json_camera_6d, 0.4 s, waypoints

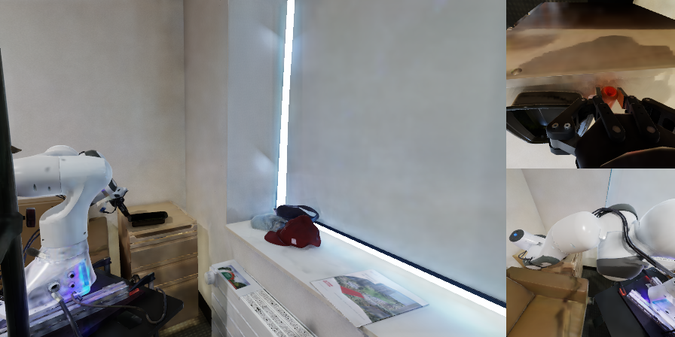R -776 303 1574, 30 82 49, -57 -26 78, 30. Camera 540, 2 -99 -13
{"arm": {"position": [-0.776, 0.303, 1.574], "rotation": [-0.765, 0.515, -0.387, -0.571, -0.263, 0.778], "gripper": 0.030}}

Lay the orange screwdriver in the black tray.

{"arm": {"position": [-0.776, 0.244, 1.567], "rotation": [-0.768, 0.509, -0.389, -0.568, -0.259, 0.781], "gripper": 0.000}}
